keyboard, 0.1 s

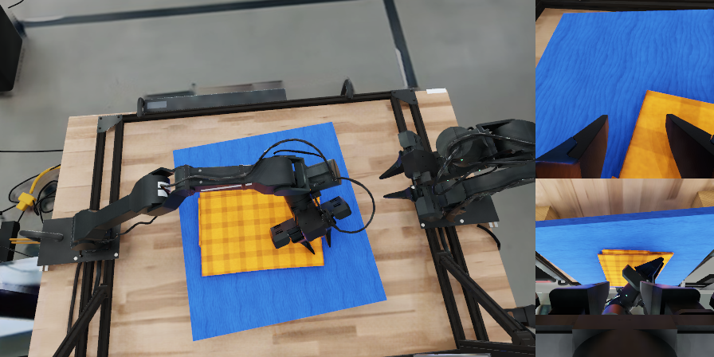R 247 726 279, -72 69 -6, 9 0 -100, 40. L 109 837 172, 39 66 -64, -91 17 -39, 36. Camera 966, -2 92 38, 100 2 0

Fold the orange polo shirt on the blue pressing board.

L> f2
